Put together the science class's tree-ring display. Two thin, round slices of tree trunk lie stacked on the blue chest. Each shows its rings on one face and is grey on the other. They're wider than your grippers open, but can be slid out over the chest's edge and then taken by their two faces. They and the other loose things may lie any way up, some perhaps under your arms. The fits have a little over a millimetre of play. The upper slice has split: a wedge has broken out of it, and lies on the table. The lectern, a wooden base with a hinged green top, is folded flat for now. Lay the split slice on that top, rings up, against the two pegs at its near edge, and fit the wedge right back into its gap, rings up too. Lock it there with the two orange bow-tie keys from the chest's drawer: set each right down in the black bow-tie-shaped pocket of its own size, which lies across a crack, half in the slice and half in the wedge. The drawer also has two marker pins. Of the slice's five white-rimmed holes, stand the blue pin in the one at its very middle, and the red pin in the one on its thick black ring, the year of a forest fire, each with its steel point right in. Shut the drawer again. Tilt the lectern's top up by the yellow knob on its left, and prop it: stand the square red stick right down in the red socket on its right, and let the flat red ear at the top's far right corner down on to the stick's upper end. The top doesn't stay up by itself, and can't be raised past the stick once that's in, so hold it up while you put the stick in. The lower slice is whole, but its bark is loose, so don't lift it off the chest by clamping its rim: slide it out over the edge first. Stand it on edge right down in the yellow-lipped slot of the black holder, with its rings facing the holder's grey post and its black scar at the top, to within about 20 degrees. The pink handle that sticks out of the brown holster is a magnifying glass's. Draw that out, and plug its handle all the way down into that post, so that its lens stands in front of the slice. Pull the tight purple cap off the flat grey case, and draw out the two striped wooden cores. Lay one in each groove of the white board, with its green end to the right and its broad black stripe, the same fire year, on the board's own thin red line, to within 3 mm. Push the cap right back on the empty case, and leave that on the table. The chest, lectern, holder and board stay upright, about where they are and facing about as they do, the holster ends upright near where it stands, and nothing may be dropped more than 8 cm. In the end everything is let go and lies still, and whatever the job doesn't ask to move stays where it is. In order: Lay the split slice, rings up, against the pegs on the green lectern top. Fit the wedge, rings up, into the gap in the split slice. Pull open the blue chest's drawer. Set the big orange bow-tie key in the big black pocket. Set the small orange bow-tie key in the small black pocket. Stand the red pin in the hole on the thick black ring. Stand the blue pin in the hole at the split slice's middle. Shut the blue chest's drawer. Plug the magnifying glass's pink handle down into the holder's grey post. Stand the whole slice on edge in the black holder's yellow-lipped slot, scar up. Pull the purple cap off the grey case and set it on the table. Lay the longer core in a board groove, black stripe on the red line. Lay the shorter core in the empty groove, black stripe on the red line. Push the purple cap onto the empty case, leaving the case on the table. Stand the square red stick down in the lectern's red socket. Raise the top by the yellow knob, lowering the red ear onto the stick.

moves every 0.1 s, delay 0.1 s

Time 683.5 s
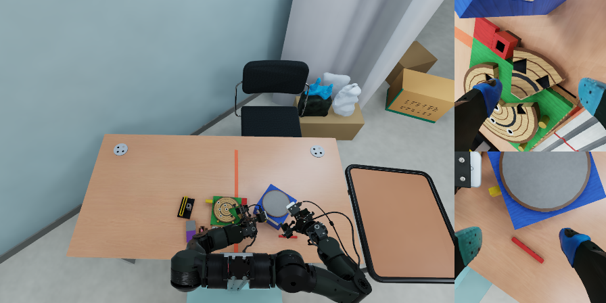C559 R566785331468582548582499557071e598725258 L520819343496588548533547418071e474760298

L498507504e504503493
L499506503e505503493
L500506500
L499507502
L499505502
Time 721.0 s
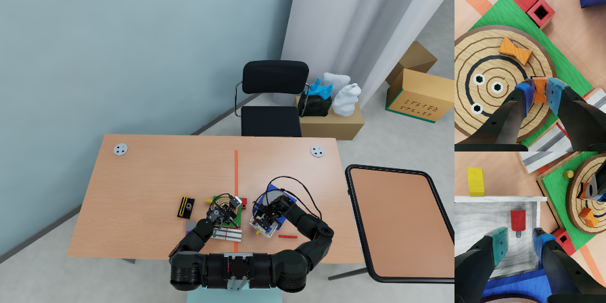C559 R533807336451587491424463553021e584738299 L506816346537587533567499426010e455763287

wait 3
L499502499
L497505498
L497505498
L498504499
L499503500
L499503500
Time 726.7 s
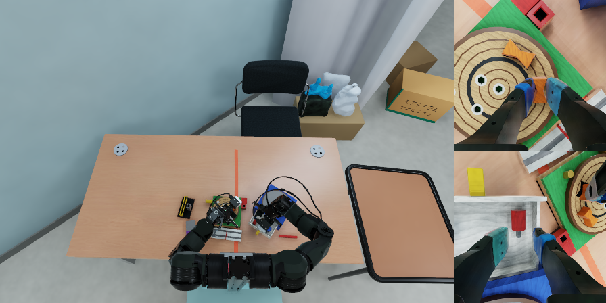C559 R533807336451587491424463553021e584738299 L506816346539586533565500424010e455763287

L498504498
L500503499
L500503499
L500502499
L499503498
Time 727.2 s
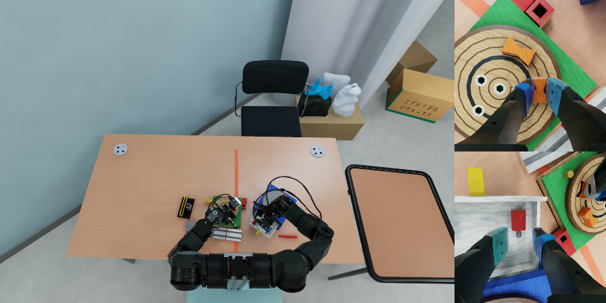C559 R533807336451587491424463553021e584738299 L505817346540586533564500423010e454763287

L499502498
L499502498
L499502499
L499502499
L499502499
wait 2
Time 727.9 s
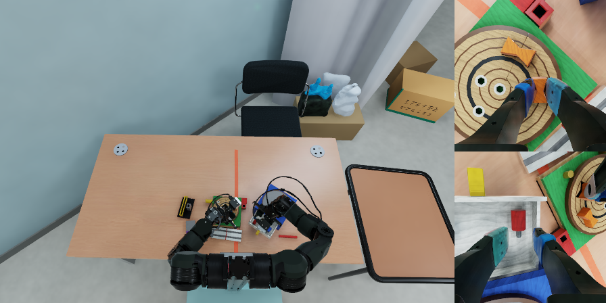C559 R533807336451587491424463553021e584738299 L506817346540586533563500422010e454763287

L498501498
L497501496499499501492
L499501496
L499501496
L500500497
L500500497
L499500498
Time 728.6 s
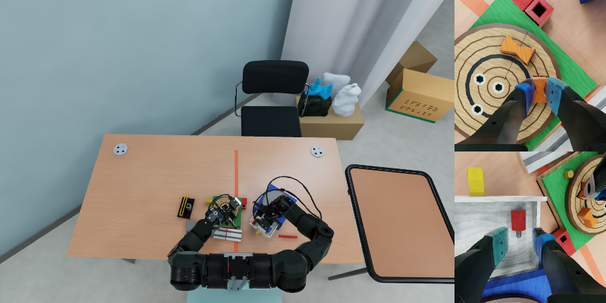C559 R533807336451587491424463553021e584738299 L505817346539586533563501423010e454763287

hold
hold
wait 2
R499508499500501500500 L501503500500501499514
R497516498 L502505500500501499509
R496516497 L502504500500500500505
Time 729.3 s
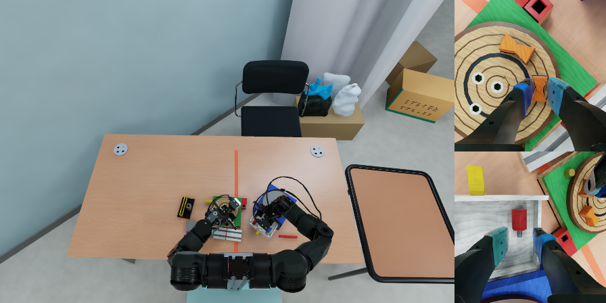C559 R533809336451587492424463554021e584739299 L505818345539586533563500423016e453763287

R497511498 L503500501
R499506499e496510495 L502492500
R500503499e497509494 L501487500
R498502499 L502485501
R499502499 L500488502
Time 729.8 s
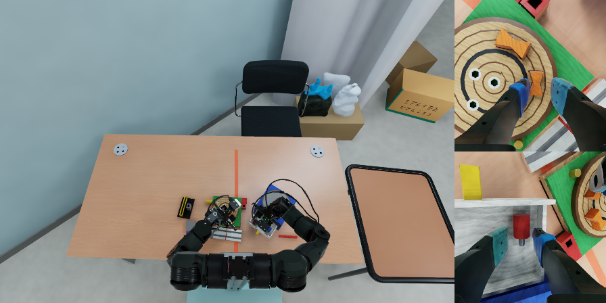C559 R532812336451587492425462554021e582742298 L505817344539587531563500422018e453763286

R499502498 L500490501
R499502498 L500490501
R499502499 L501490501
R499502499 L501490502
L501492502
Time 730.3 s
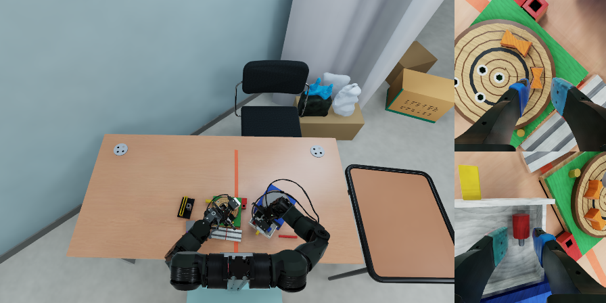C559 R532812336451587492425462554021e582743298 L504813344539587531562500422018e451762286

R500501499500500499479 L501495502
R500501499500500499479 L502497501
R500500499500500500486 L501498501
R501501499500500500486 L501498502
R501501499500500500486 L501498502
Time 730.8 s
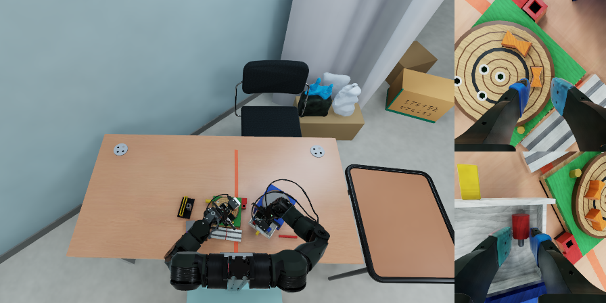C559 R532812336451587492425463554015e581743298 L504812344539587531563500422018e450762285

L502498502
L502498502
L501499501
hold
R500485502499501500490 L489493500499493494504
R500469504499503501490 L477487500498487489500
R487469519495510512490 L466484499496480487500
R474476534492517522490 L468481497495477483500
R470487534490522525490 L480479496496476482500
R472490531488523525490 L489479496495476482500
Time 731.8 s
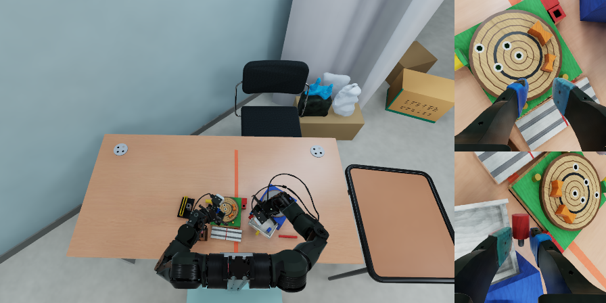C559 R525804342435576493442457570015e580743300 L492803344548578540581478445022e444761276

R474491521487523524490 L498478495495477481500
R474491516488523524490 L498478497495476482500
R473489506488522525490e492514488 L512479496495476481500
R473489499488522525490e496515481 L524479496495476481500
R478491495490518521490 L530488500496483486500
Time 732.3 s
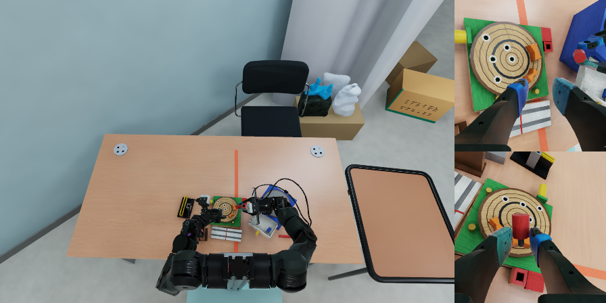C559 R511799349410541512495462593015e571751298 L492792343551566556584447486022e447762265

R479490495492516519490 L529498507498490491500
R489490500497509511490 L517503505499496496500
R496493502500503504490 L506502502
R501493506
R501493505
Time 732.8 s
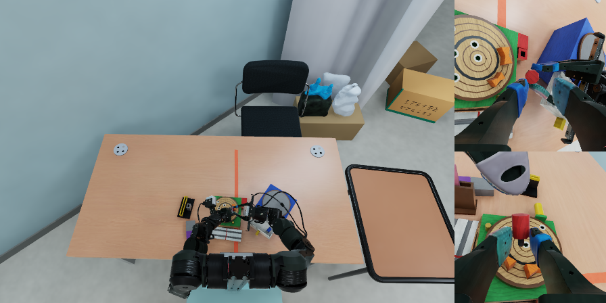C559 R504799346406527523516474595015e569757291 L502790344551561560577436499022e456765263

R501493505
R501493506
R501495504
R501497503
R500498502
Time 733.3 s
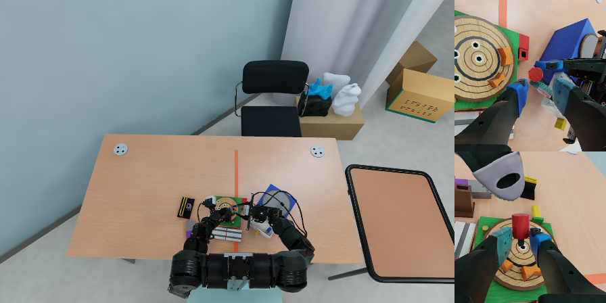C559 R504797347406525524517473595015e569756291 L502791344551561561578437499022e456765263

hold
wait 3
L502504502500501501500
L503506504500502501500
L504506504500503501500
L504505503
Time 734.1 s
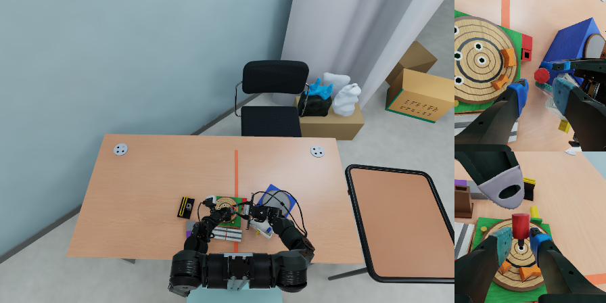C559 R504797347406525525518473595015e569756291 L501793345550562560579438498022e457765264

L504504502
L504503502
L505503503
L505503503
L503503501
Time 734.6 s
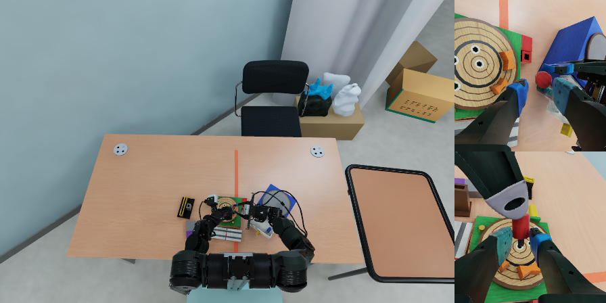C559 R504797348407525525518472594015e569756291 L503794347551562559579438497022e457766266

hold
L500500500500501501478
L500500499500501501478
L500501500500500500487
L500501500500500500488
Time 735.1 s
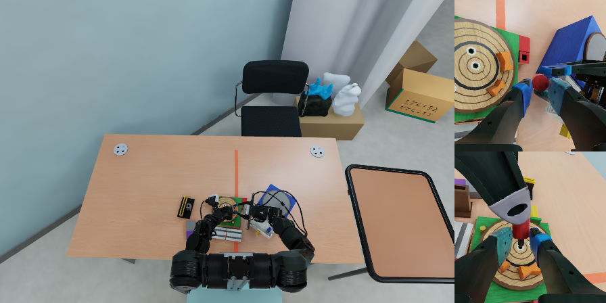C559 R504797347407525525518473594015e570756291 L504794347552562559579438496014e458766266

L500501499500500501488
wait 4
R500500499500500500514
R500500499500500500509
R514498494499502500506
R530497490497504499500
R533501488491515497500e530491472
R524504489485524497500e525493463
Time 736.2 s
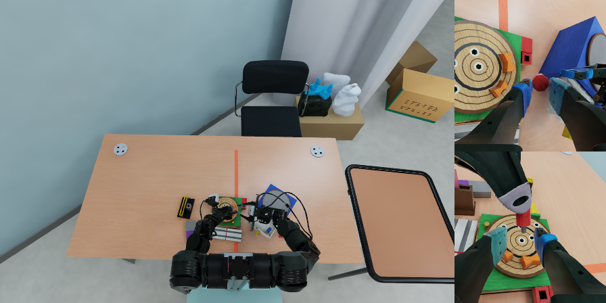C559 R511795346408525530524476594023e574755286 L504795347550562560580439496014e458766267

R516504484483526498500
R516504485483527498500
R517503487484527499500 L494505502500505506490
R516502487484527499500 L489510504501510512490
R516503487483527499500 L483514509502515519490
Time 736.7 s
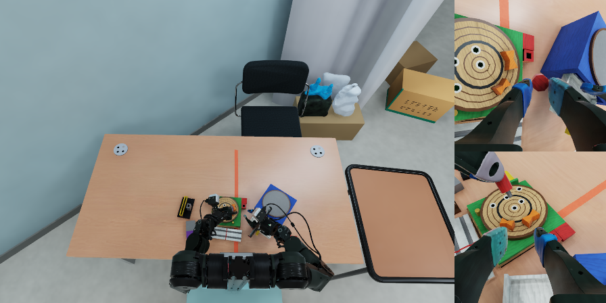C559 R521797341432542560566500575023e581753269 L503796347550565557582443493014e456765268

R517503487483527498500 L482516510503518522490
R518503487483528498500 L480517511503519524490
R516502487483528499500 L480519510502519524490
R516503487483528500500 L480518511503519524490
R516502488483528499500 L479518510503519524490
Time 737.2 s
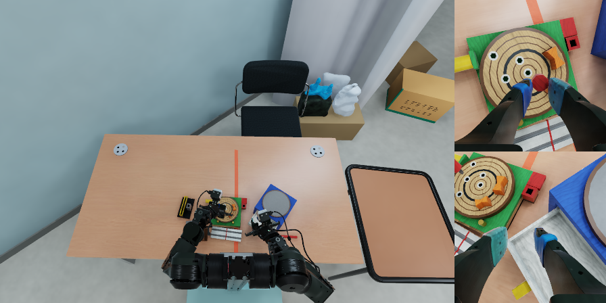C559 R531799335468564570594513531023e579753258 L494805352538580547590479463014e449763280

R515502488483528499500 L486520507502514517490
R514500490484527500500e471515493 L493523505501508510490
R516501490484528500500e459518491 L497516502500504505490
R519501490484530500500 L501506500
R518504487483530499500 L501499501
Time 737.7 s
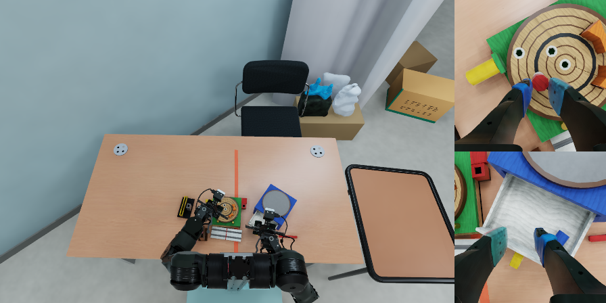C559 R540801329503584554597511478023e565760255 L488814354526587543585500447014e448761286

R516505486483530500500e438512504 L502499501
R511513490487523501500
R509520495491516501500
R506515496494508500500
R501506497497503501500
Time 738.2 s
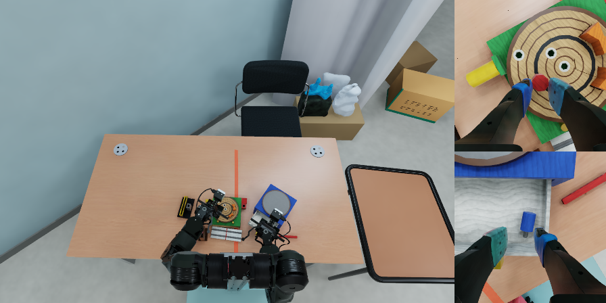C559 R547805325521593530582501442023e545764257 L488814354527586543585500447014e448761286

hold
Re495500500
Re495500500
hold
hold
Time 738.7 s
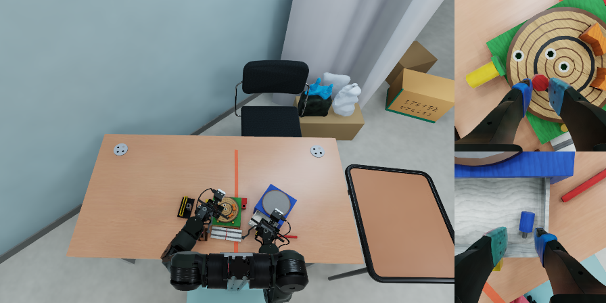C559 R547806325520594529581501441023e543764257 L488814354527586543585500447014e448761286

hold
L500502498
L500504496499500500490
L500505496
L499504498
L499504499
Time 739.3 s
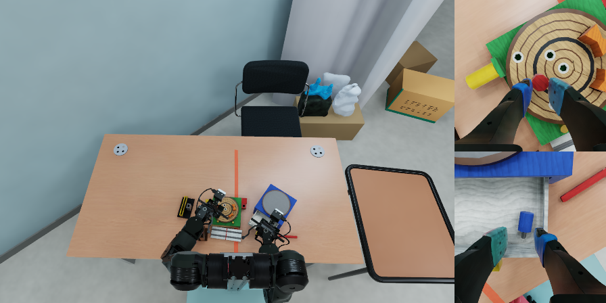C559 R547806325521594528581500441023e543764257 L489814354527586543585500447014e448761286

L499504498
L500505498
L500503499
L499502499
L499502498
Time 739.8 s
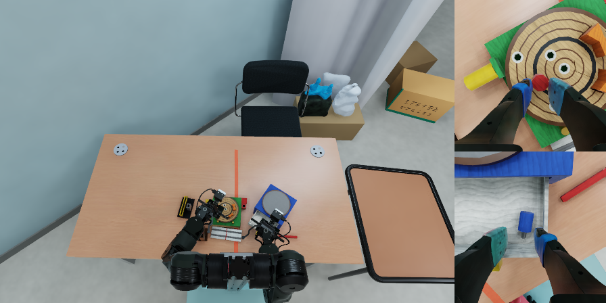C559 R547806325521594528581500441023e543764257 L489815355527586544585500447014e448761286

L499503498
L499502498
L499502499
L499502499
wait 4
L498500498
L497500497
L497500497
L498500498
L499498500
